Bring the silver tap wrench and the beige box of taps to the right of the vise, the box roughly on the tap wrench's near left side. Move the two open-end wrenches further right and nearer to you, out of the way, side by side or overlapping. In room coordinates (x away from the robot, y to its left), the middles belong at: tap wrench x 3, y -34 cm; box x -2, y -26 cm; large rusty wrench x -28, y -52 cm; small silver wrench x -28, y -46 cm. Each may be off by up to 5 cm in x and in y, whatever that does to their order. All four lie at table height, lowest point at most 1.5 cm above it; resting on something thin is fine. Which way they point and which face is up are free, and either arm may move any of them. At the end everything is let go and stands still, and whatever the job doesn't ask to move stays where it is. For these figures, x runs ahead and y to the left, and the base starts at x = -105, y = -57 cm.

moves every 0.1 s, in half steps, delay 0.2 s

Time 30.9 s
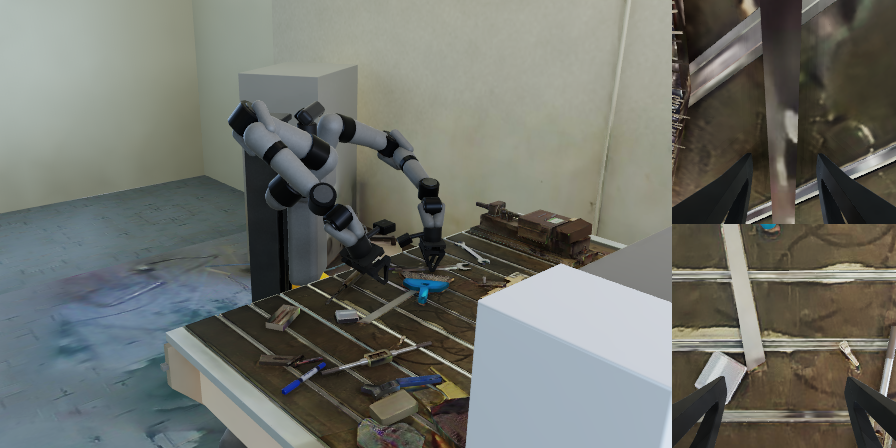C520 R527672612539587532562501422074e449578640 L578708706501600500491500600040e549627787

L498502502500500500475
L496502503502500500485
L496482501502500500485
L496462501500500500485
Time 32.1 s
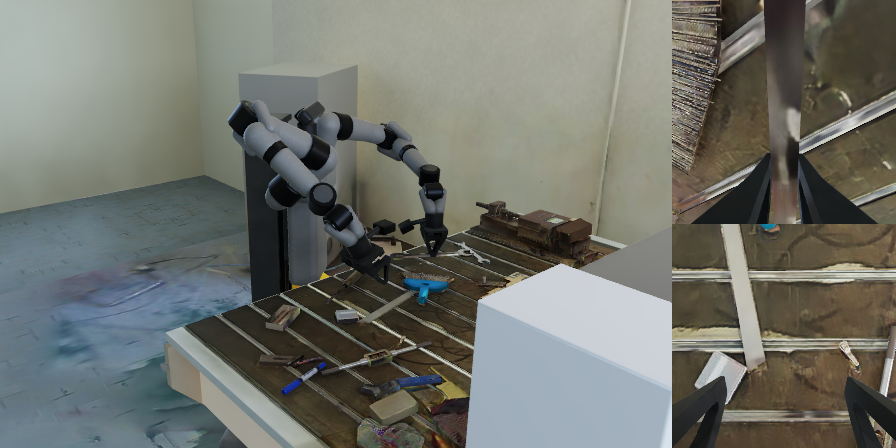C520 R527672612539587532562501422074e449578640 L578697706501600500490500599016e547620788

L497494496
L500496498
L500496498
L500496500
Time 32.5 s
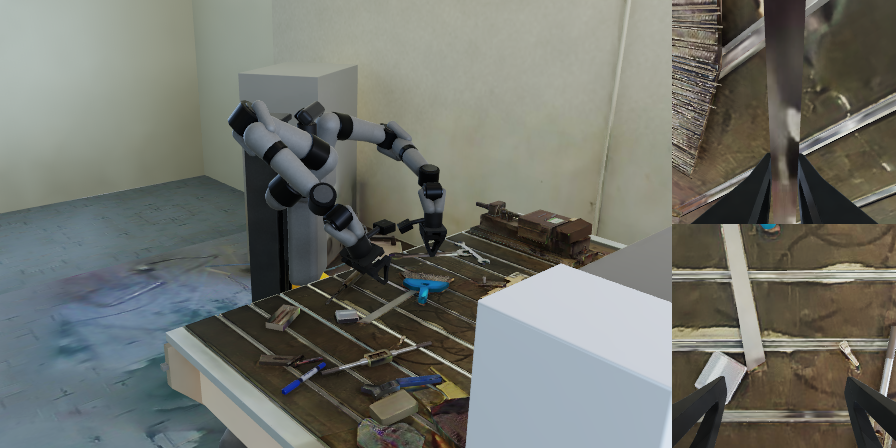C520 R527672612539587532562501422074e449578640 L578696706501600500491500600016e547620788

L500496500
L502496500
hold
L502496500
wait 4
L489498498500492500490
L479498496500484502490
L461498492500472502490
L455498491502464500490
L451494490500462500490
L453494489500464500490
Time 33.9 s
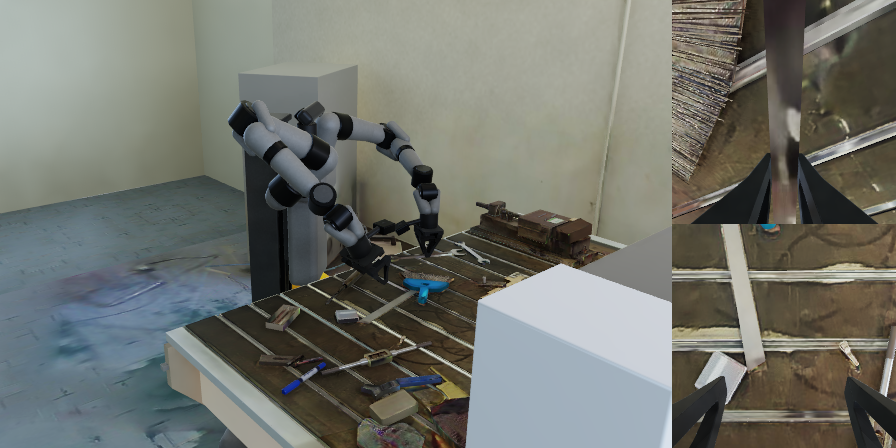C520 R527672612539587532562501422074e449578640 L571697704500600500473500596016e547620789

L455496489500464500490
L454496487500462498490
L449494482498464498490
L449494482498464498490
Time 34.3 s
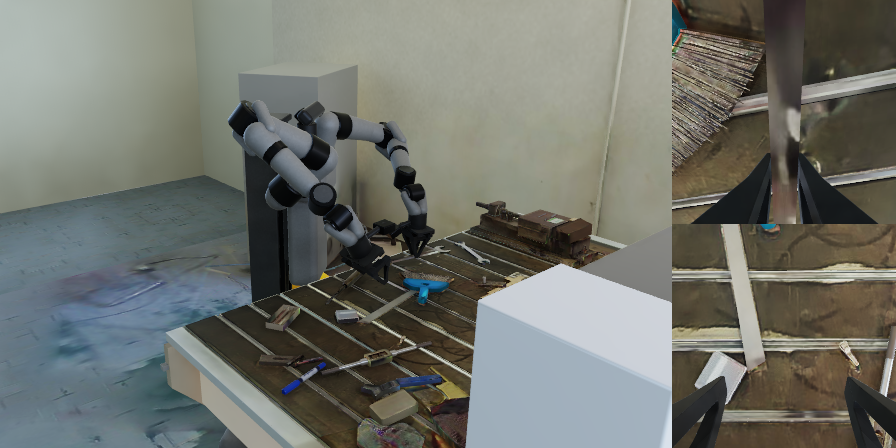C520 R527672612539587532562501422074e449578640 L562697704499600501446498584016e547620787

L452502484498464498490e517502464
L447508482498464500490e520512457
L462518485500480500490
L479526486498494498490
